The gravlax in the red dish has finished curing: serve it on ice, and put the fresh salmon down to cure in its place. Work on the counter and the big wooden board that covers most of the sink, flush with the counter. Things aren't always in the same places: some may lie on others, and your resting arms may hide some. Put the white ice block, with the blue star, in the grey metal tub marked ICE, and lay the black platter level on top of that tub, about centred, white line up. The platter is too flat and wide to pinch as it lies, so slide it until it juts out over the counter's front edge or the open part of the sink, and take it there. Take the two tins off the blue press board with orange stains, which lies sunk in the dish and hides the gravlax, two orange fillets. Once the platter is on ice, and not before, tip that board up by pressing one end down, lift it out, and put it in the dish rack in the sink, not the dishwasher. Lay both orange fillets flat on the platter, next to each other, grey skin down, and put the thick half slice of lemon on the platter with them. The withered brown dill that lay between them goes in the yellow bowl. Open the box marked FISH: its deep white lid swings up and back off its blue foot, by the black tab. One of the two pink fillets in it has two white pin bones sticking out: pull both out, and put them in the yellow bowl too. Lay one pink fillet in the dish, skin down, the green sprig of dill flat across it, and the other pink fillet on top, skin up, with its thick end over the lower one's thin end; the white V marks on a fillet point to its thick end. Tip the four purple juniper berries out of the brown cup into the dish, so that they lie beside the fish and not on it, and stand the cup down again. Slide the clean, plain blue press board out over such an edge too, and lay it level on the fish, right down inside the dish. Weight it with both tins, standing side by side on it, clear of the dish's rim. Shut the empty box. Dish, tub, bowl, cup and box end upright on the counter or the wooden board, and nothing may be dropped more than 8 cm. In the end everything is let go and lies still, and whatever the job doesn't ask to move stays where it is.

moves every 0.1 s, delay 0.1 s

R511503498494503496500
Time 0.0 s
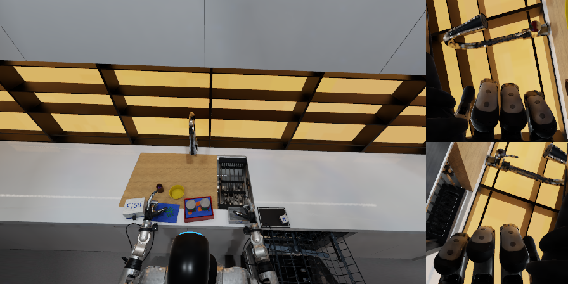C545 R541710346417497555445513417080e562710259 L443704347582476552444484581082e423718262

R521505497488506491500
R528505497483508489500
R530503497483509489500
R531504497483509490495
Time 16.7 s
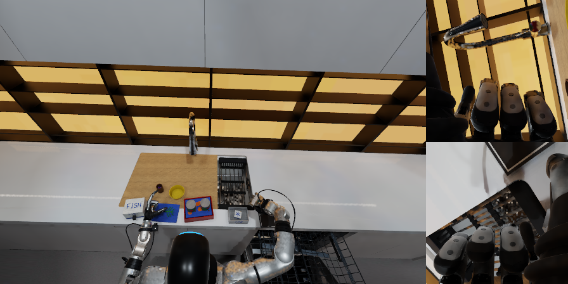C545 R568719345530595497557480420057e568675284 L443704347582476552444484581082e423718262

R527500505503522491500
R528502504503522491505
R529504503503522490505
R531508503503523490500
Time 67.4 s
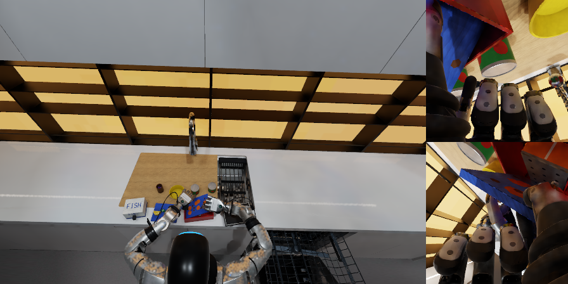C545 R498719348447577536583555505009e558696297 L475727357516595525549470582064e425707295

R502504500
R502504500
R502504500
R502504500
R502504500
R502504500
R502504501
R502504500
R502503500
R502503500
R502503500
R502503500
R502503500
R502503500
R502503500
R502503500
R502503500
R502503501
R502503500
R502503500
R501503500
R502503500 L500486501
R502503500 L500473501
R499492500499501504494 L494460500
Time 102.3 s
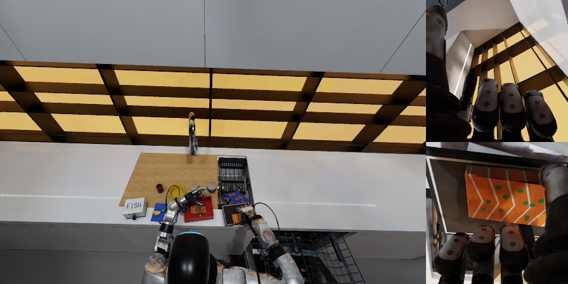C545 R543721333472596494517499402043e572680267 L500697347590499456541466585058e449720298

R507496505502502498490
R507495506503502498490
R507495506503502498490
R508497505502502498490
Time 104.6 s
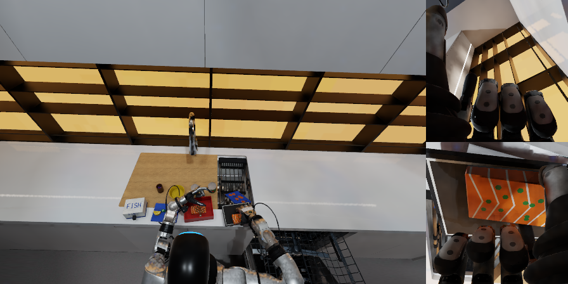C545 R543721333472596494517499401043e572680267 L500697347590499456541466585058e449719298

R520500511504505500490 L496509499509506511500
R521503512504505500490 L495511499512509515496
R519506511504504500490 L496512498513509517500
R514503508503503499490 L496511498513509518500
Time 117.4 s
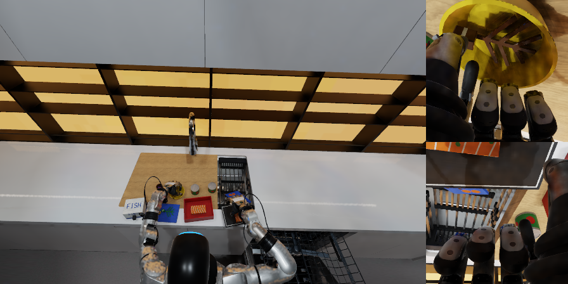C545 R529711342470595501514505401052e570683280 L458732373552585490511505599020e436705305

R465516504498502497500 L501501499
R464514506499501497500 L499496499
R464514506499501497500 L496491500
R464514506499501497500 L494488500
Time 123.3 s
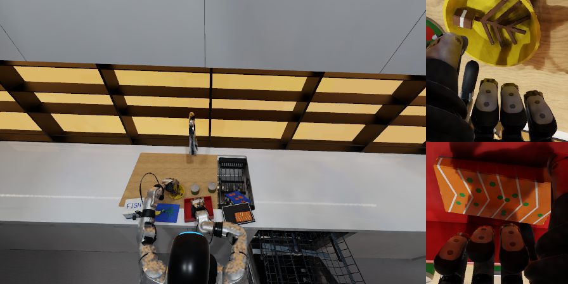C545 R482736350474597499514503401057e533702308 L455725373552585489511506599020e434701306

R500501499500500499470
R500501500500500500487
R500501500500500500489
R500501499500499500489
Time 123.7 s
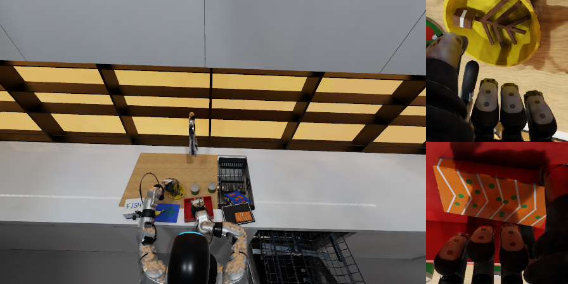C545 R482736350475597500515503401043e533702309 L455725373552585489511506599020e434701306

R500501500500500500489
R500487500
R501473500
R500463499
R500462498
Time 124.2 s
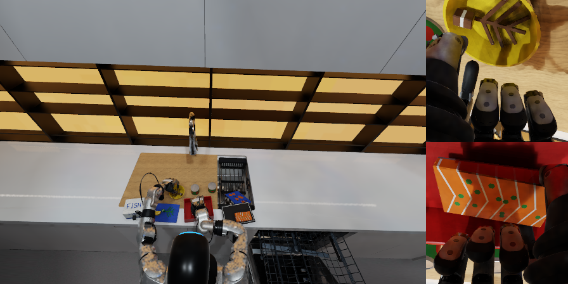C545 R482730350476597500515504401043e534699310 L455725373552585489511506599020e434701306

R514471497
R528479496498500501490
R527486496
R526491494499497502490
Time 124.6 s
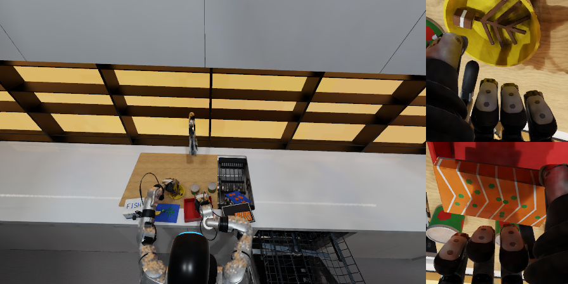C545 R489720350476597500513504401043e540692311 L455725373552585489511506599020e434701306

R531494494499497501490
R536494496
R532492496500496502490
R533493496499496502490
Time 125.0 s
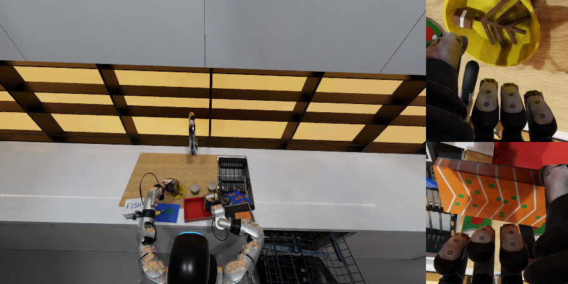C545 R502719349476597498515502401043e551691305 L455725373552585489511506599020e434701306

R533492496500497502490
R533491497500497502490
R534491497500497502490
R534491498501497502490
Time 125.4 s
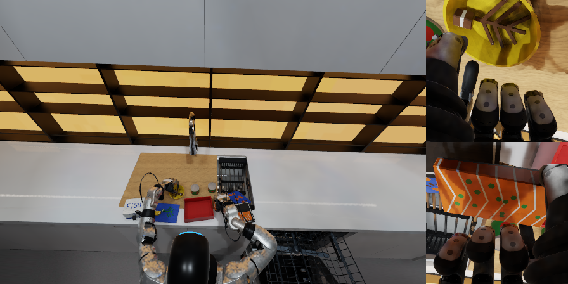C545 R516718347476597496516500401043e562690295 L455725373552585489511506599020e434701306

R533491499501497503490
R529491499501498503490
R525491500501498503490
R520492500
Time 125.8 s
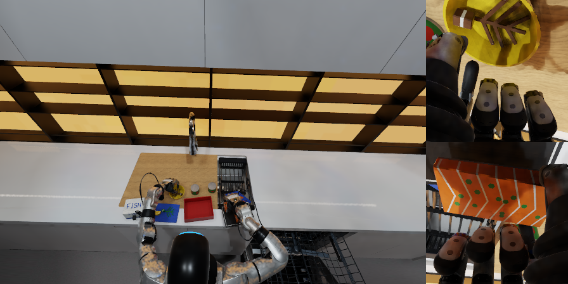C545 R528716346476597495518500402043e568686286 L455725373552585489511506599020e434701306

R516494500
R510500501
R506504501
R504506501
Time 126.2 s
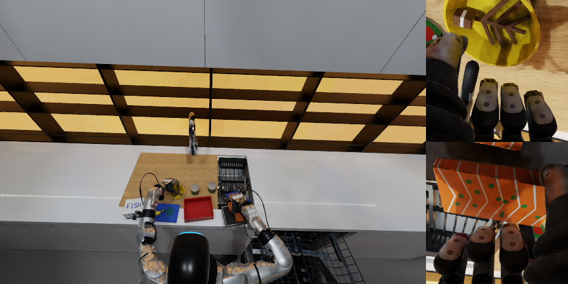C545 R533716346475597495520501402043e569685283 L455725373552585489511506599020e434701306

R503506501
R504507501
R504508500
R504508500
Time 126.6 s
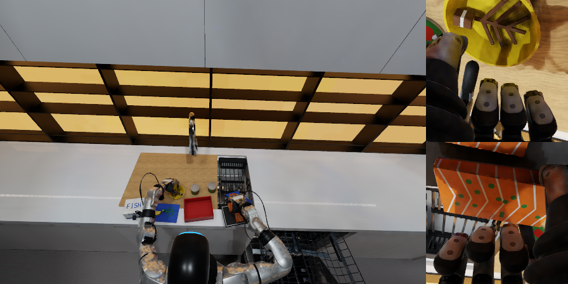C545 R533719346474597496520501402043e569685282 L455725373552585489511506599020e434701306

R503504501
R502502501
R502500500
R502500500
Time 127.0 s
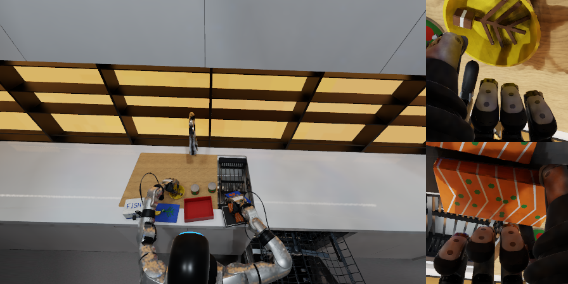C545 R534720346474597496520501402043e569686282 L455725373552585489511506599020e434701306

R502499500
R502499500
R502499500
R502499500
R502499500
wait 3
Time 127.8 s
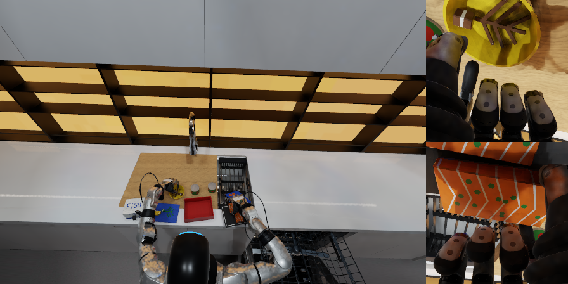C545 R534720346474597496519501402043e569686282 L455725373552585489511506599020e434701306

hold
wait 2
R498503500500501495490 L497487497
R496506499500503490490 L494474494500499502500
R497508499500502490490 L486480484501499504508
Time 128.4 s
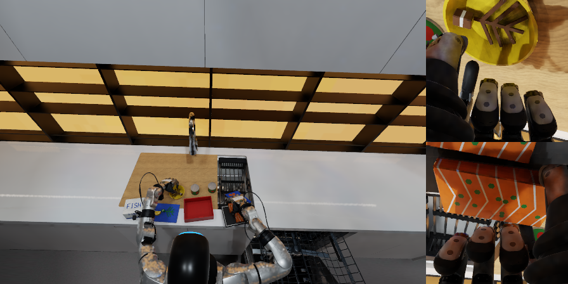C545 R533720346476597497519501402043e569686282 L454723373551585489511507599020e433701305

R499509499500502494490 L481494476502499506508
R500508500500501497490 L477503472503499507505
R499505500 L488499482503500504500
R500504500 L487499482504499504507
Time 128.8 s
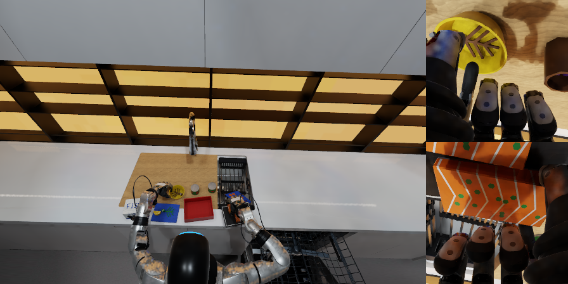C545 R533722346482598497517500401043e569687284 L446722365544589490508507599026e426704298

R500502500 L481502478503498505507
L475505473503498507505
R499502499 L485499484504499504500
R500502499500499499514 L484500483504499504507
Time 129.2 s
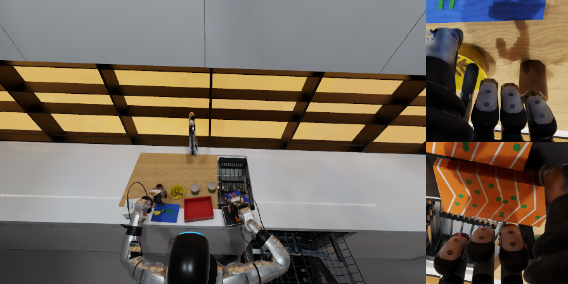C545 R533723346482598497517500401043e569687284 L439725356538592492506506600030e421706289

R500502500500499499514 L479503479504498506507
R500501500500500499507 L473506473504497508505
L483499484504498505500
L487505488504499504500
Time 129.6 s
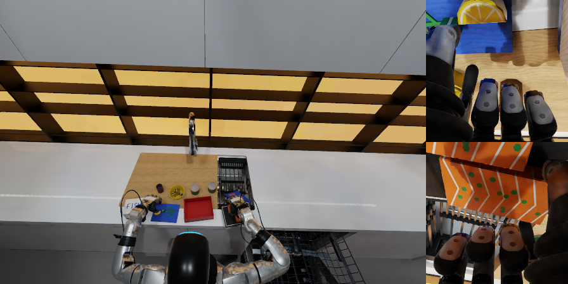C545 R533723346482598497517500401050e569687284 L433728348531595494504505600036e417707280

L487516488504498504500
R501489500 L488515490502498503500
R503476501 L492504498503499502500
R506473514 L495498502
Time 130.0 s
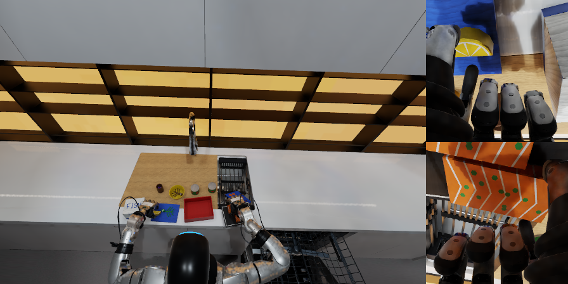C545 R533721346484599497516500401050e568687284 L430732343528596497503503600036e416708274

R507479524 L495500501
R509487526 L494501500
R510495522 L494500500
R509498519 L494500500
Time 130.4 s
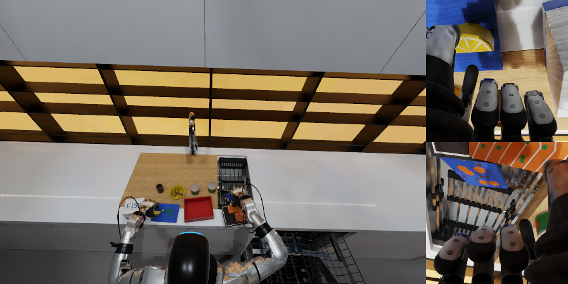C545 R535713354483598498517501401050e567685289 L430732344528596498504501600036e416708274

R507499516 L495500500
R506499513 L495500500
R504499511 L495500500
R503499509 L495501500
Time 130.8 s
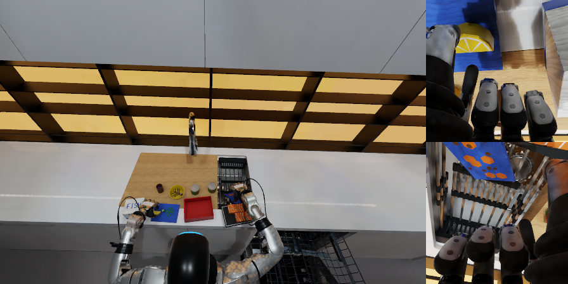C545 R537712360483598498516500401050e564685293 L430732344528596498504501600036e416708274

R503499508 L495500500
R503498508 L495501500
R502498509 L496501500
R502499507 L496501500
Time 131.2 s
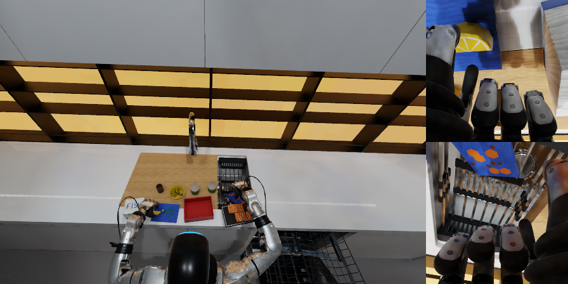C545 R538711363483599498516500401050e563685295 L430732344528596498504501600036e416708274

R501499503 L496501500
L496501499
L496501500
R498499501 L496501500
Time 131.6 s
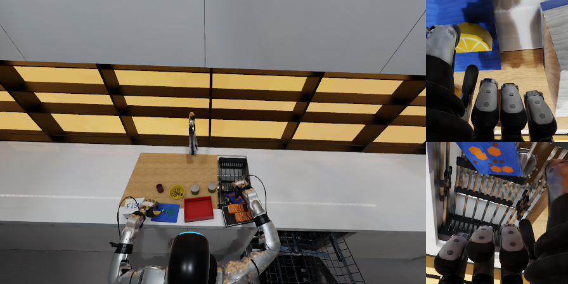C545 R539711364483599497516500401050e562685296 L430732344528596498504501600036e416708274

R498499501 L496501500
L496501500
L496500500
L497500500
L498500499
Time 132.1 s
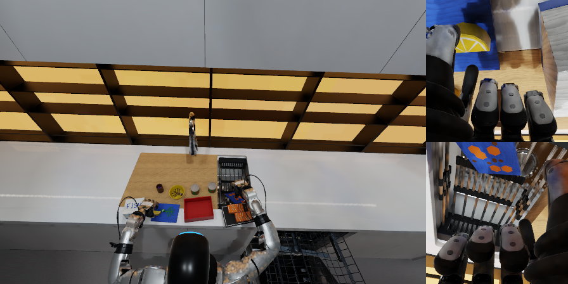C545 R538711364483599497517500401050e562685296 L429732344528596498503501600036e416708274

L498500499
L498500499
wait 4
L501507499
L502513498500501501500
L504516498
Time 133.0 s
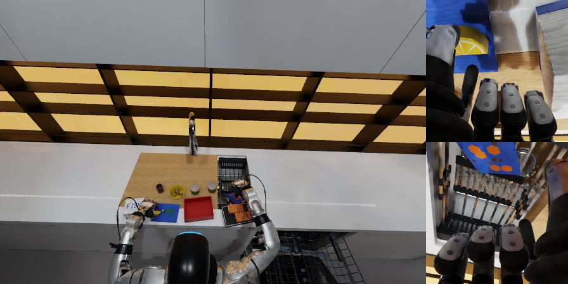C545 R538711364483599497517500401050e562685296 L429733344527596498503501600036e417708273

L505517499
L503511500
L502506500
L501503499499500500470
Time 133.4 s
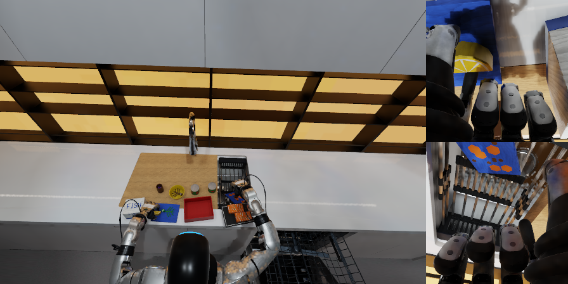C545 R538711364483599497517500401050e562685296 L430737343527596499504501600036e417710272

L501502499499500499470
L501502499499500499490
L501502499500500499492
L501502500500500500492
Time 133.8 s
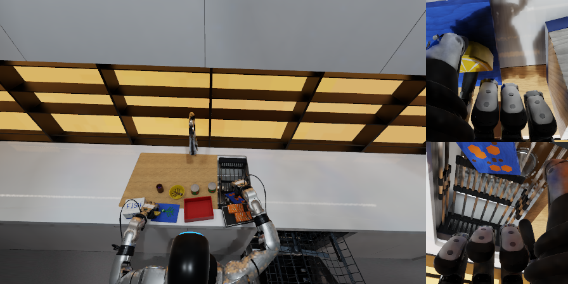C545 R538711364483599497517500401050e562685296 L430737343526596498504501600019e417710272

L501502500499500500492
L501488499
L502473499
L514466499500504498490
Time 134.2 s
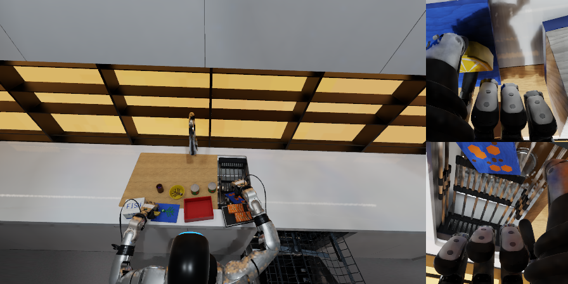C545 R538711364483599497517500401050e562685296 L429734343525597497504502600019e417709273

L526468499501508498490
L536481496500512498490
L541490495500513499490
L543497494499514499490
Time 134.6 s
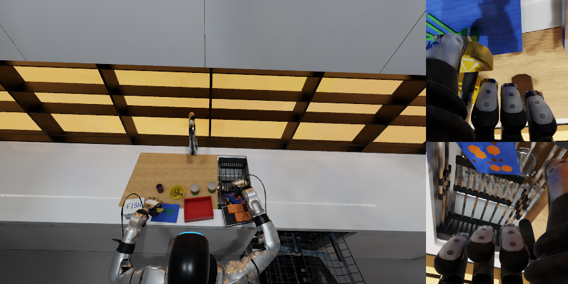C545 R538711364483599497517500401050e562685296 L438725343525597496513500599019e417708276

L544497494499514499490
L543498494499514499490
L543498494499514500490
L543499494499514500490e508500519
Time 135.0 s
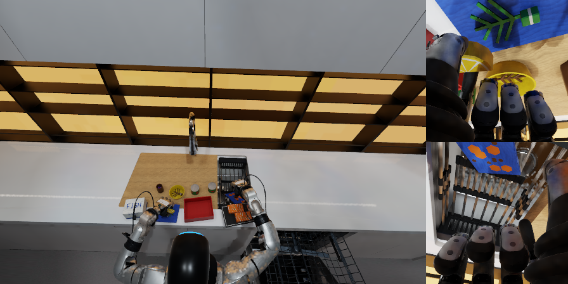C545 R538711364483599497517500401050e562685296 L453723341526596492530500595019e419709281

L543499494499514500490e509500520
L543500493498513500490
L543500493498513500490
L542500494499513501490
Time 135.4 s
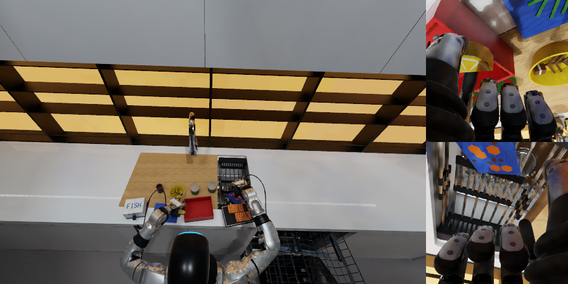C545 R538711364483599497517500401050e562685296 L468721339524596488545500589019e423710288

L541500494499514501490
L541499495499514501490
L541500495498514501490
L541500495498513501490
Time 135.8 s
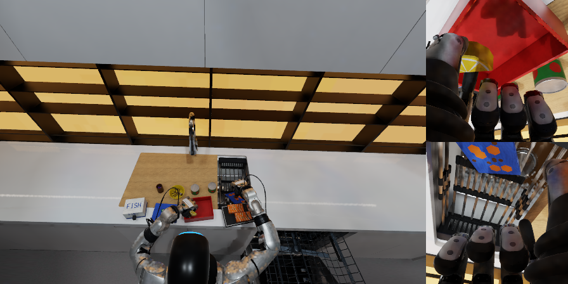C545 R538711364483599497517500401050e562685296 L483720338522596484560499580019e430710296

L541500495499513501490
L541500495499513502490
L541500495499513502490
L541500495500514502490
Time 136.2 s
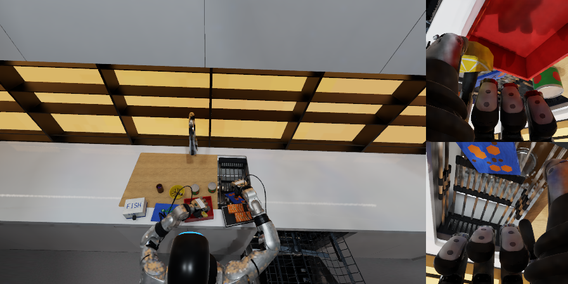C545 R538711364483599497517500401050e562685296 L498718336520596480572500570019e439709304

L541500495500514501490
L542498496500514501490
L541498495499513501490
L537499495499512501490
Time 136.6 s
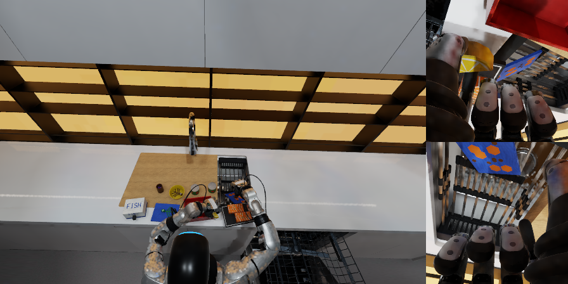C545 R538711364483599497517500401050e562685296 L512717335515596478582500558019e449706309

L531500495499511500490
L526499495500509500490
L521498495500508500490
L515502496500506500490
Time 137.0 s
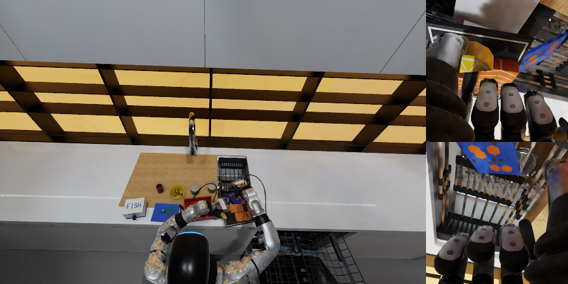C545 R538711364483599497517500401050e562685296 L521717334512596476587501549019e456703311

L510507497500504500490
L508508496
L507507496
L506507497
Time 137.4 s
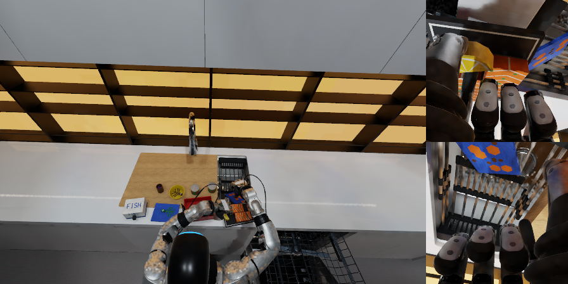C545 R538711364483599497517500401050e562685296 L524720334512596475589501546019e458703311

L506507498
L506506497500503500490
L506503497
L505501497
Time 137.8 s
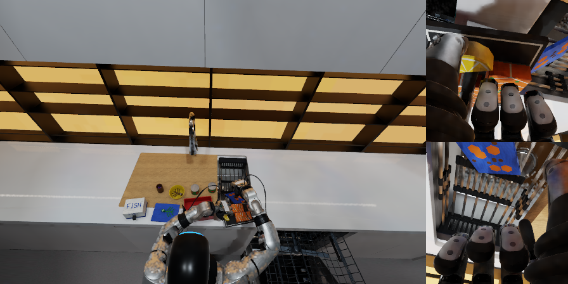C545 R538711364483599497517500401050e562685296 L524722334511596475589501545019e458704311

L505499497
L505499497
L505499497
L505498497
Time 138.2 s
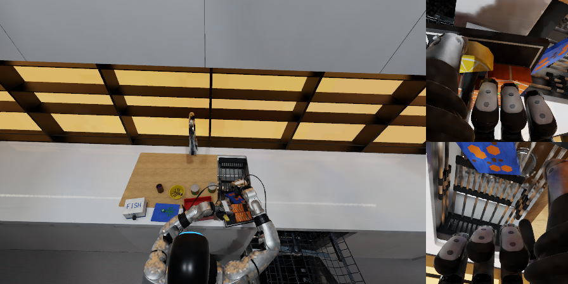C545 R538711364483599497517500401051e562685296 L524723334511596475589502545019e459704311

L505498497
L505498497
L505498496
L505498496
L505498496
L505498496
L505497496
L504497497
L503498498
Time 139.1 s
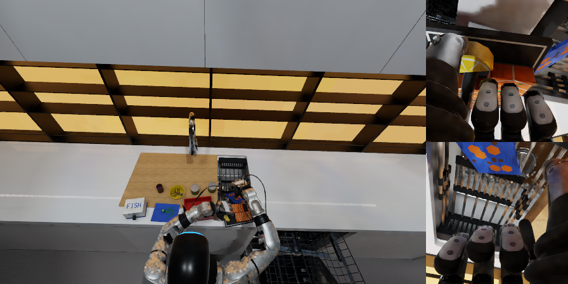C545 R538711364483599497517500401051e562685296 L525723333511596475590502545019e459704311

L503498499
L503498499
L503498498
L503498499
L503498499
L503498499
L503498499
L502498499
L502498499
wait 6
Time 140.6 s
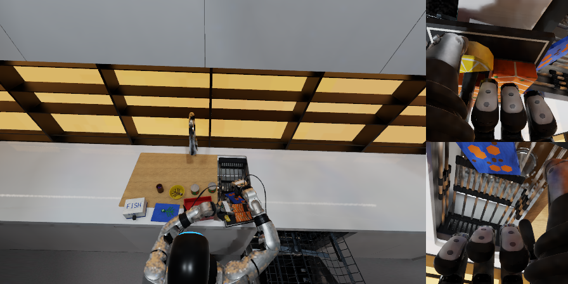C545 R538711364483599497517500401051e562685296 L525722333511596475590501544019e459703311

hold
L503504500502497500490
L506508501504495501490
L505507502505496501490
L502504502503498500490
L500502501501499500515
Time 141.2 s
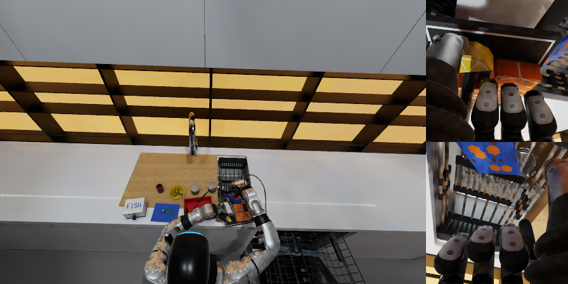C545 R538711364483599497517500401051e562685296 L527724333511597479589500546019e461704311

L499501500501499500515
L499501500501499500508
hold
L496487503
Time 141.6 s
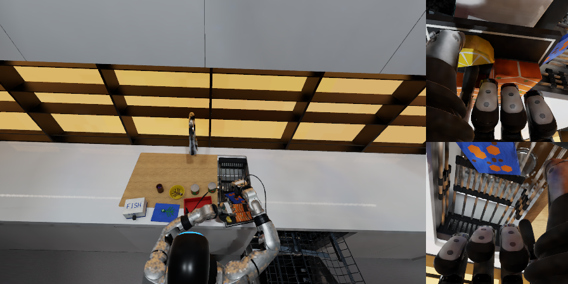C545 R538711364483599497517500401051e562685296 L527724333511597479588500547026e460704311

L494473505
L480476502502498504500
L467489498504496507500
L463496495505495509500
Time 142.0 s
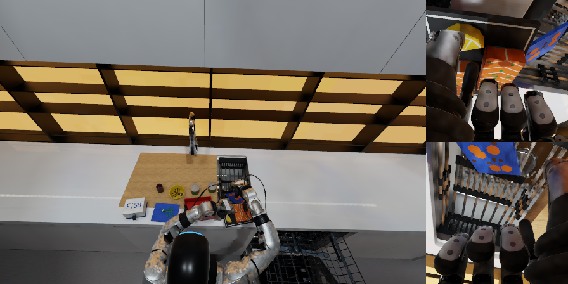C545 R538711364483599497517500401051e562685296 L523718334508598482588502548026e459702312

L463498494507494509508
L461500495507493510508
L459502495507493510505
L472501497505496506500
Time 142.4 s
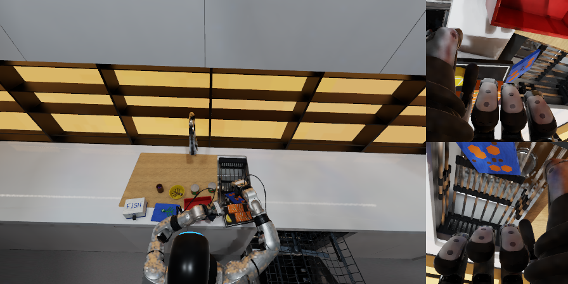C545 R538711364483599497517500401051e562685296 L508718332495599489583510555032e449703311

L472501497506496506506
L467502497506494508506
L459503496507493510500e470492493
L473501497505495507500e477490496
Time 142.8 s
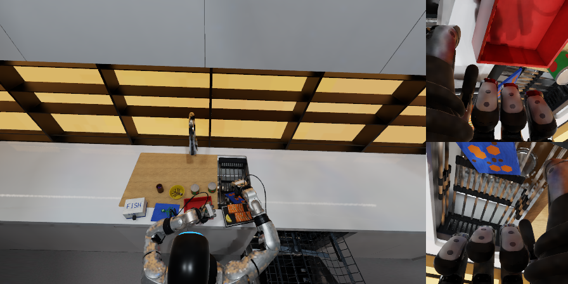C545 R538711364483599497517500401051e562685296 L498718331488599495580513559035e443703309

L473503495504496507507
L470504493504496508507
L459504494506493510500
L473501497506495506500
